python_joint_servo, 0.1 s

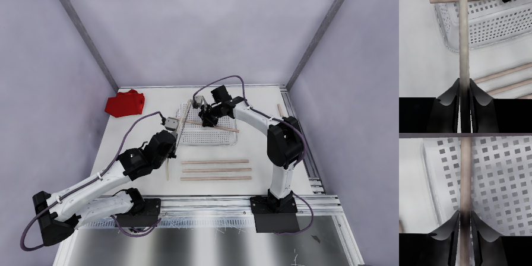R joints 31 113 89 -32 -29 -36, 381 -2 123, 18 68 -71, 97 -25 1, 14. L joints -52 55 48 -33 -30 -21, 223 135 202, 79 -22 -57, -28 -96 -2, 10. Camera -114 14 860, 51 1 -86, -1 -100 -2
right.servo_j([0.534, 1.966, 1.553, -0.560, -0.506, -0.630])
right.gripper.move(0.014)
left.servo_j([-0.908, 0.966, 0.832, -0.583, -0.518, -0.359])
left.gripper.move(0.010)

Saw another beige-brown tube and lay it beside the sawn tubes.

right.gripper.move(0.000)
left.servo_j([-0.835, 1.141, 0.916, -0.455, -0.496, -0.335])
left.gripper.move(0.000)
